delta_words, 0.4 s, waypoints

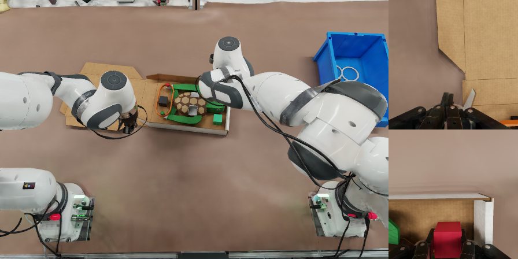R 111 1010 549, 0 100 1, 99 0 -12, 35. L -246 959 387, -3 100 4, 13 -3 99, 0. Camera 1036, 0 93 36, 100 0 0

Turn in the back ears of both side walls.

R left 6 up 25 away 5 tipnear 1 open 14 L right 11 down 34 away 24 tipnear 2 ccw 1 tipright 2
